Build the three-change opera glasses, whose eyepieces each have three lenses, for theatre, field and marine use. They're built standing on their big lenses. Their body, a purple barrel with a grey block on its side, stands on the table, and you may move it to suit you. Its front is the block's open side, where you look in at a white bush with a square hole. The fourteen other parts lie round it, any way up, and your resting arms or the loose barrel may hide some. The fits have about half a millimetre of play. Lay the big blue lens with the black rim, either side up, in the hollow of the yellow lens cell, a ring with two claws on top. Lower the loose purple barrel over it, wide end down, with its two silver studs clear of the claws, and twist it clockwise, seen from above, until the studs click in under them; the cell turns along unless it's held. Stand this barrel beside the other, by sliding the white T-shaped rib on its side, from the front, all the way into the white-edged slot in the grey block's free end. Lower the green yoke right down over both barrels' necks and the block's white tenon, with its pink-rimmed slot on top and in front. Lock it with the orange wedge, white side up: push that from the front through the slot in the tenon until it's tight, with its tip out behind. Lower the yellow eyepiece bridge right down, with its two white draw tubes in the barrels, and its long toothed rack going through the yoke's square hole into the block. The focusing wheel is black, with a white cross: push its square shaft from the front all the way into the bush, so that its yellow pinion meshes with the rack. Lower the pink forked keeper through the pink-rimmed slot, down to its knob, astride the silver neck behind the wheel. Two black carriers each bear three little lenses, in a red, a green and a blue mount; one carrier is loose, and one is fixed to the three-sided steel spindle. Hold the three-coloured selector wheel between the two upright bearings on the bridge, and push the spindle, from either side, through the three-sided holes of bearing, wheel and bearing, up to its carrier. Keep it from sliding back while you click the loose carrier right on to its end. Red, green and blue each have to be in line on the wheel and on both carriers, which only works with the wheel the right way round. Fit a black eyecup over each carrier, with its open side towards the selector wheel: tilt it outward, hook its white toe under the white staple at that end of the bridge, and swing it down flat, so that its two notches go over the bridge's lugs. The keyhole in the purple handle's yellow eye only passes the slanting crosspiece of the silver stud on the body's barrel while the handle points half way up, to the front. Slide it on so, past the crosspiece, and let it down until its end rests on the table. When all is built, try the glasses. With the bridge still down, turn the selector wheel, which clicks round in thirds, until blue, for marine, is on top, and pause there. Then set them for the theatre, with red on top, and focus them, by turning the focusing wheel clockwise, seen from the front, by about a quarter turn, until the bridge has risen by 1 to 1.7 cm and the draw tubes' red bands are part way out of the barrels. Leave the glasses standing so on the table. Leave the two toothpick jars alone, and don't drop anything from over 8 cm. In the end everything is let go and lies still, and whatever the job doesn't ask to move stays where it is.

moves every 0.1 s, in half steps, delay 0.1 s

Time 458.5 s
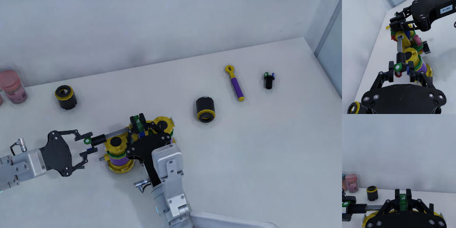C557 R486648341461486591592501540012e587634260 L465655331584523550534550420025e407620222

L508500501
L510500503
L514498504
L512498504
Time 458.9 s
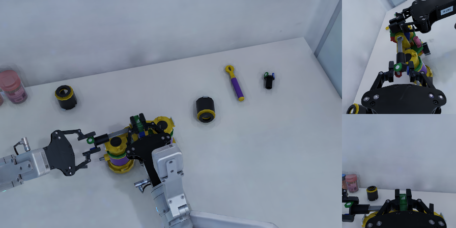C557 R486648341461486591592501540012e587634260 L466655332584523550534550420025e407620222

L510498501
L508500501
L508500501
L512498504
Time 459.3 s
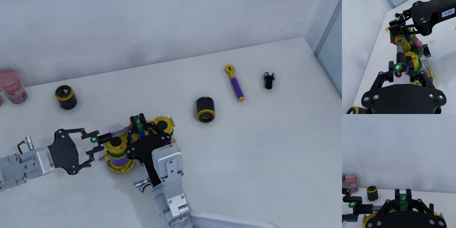C557 R486648341461486591592501540012e587634260 L468655333584523550534550420025e408621223

L513498506
L514500504
L510498503
L506498503
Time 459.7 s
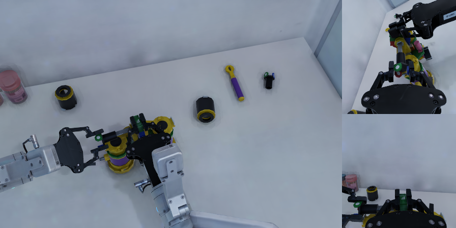C557 R486648341461486591592501540012e587634260 L470655333584523550534550420025e409621224

L506500503
L508500501
L510498503
L514498504
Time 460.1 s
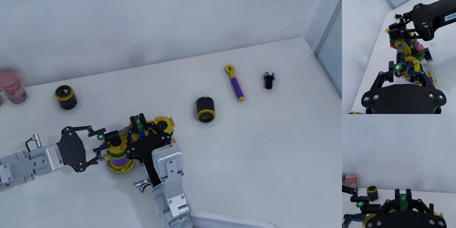C557 R486648341461486591592501540012e587634260 L471655334584523550534550420025e409621224

L514500504
L513500506
L515498506
L514498504
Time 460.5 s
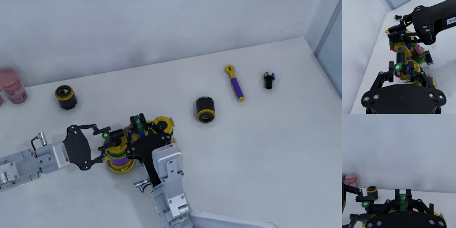C557 R486648341461486591592501540012e587634260 L474655335584523550534550420025e410621225

L512500504
L514500504
L512498504
L508498503
